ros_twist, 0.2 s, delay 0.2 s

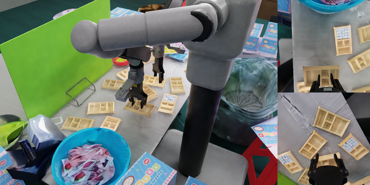R 272 -126 75, 1 -1 -100, -78 63 -1, 54. L 256 114 81, -1 0 -100, 100 8 -1, 35. Camera -169 837 849, 39 -67 -64, -87 -50 -1

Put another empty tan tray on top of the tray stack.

right_twist: {linear: {x: -0.040, y: -0.045, z: -0.004}, angular: {x: 0.03, y: -0.01, z: -0.19}}
right_gripper: {position: 0.054}
left_twist: {linear: {x: 0.034, y: -0.085, z: 0.002}, angular: {x: -0.02, y: -0.02, z: -0.26}}
left_gripper: {position: 0.023}
